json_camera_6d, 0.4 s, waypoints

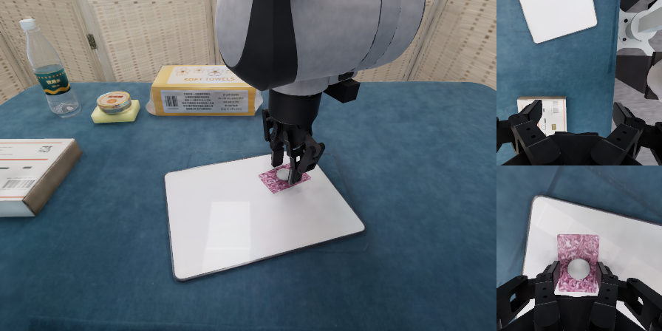R 67 2 476, 0 76 65, 48 57 -66, 44. L -251 -123 205, 1 79 62, -2 62 -79, 85. Camera 342, 0 -76 -65
{"right": {"position": [0.067, 0.002, 0.476], "rotation": [0.875, -0.314, 0.369, 0.485, 0.570, -0.664], "gripper": 0.044}, "left": {"position": [-0.251, -0.123, 0.205], "rotation": [1.000, 0.002, -0.024, -0.020, 0.618, -0.786], "gripper": 0.085}}

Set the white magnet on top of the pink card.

{"right": {"position": [0.067, -0.038, 0.441], "rotation": [0.878, -0.308, 0.367, 0.479, 0.575, -0.663], "gripper": 0.060}, "left": {"position": [-0.251, -0.123, 0.205], "rotation": [1.000, 0.002, -0.024, -0.020, 0.618, -0.786], "gripper": 0.085}}
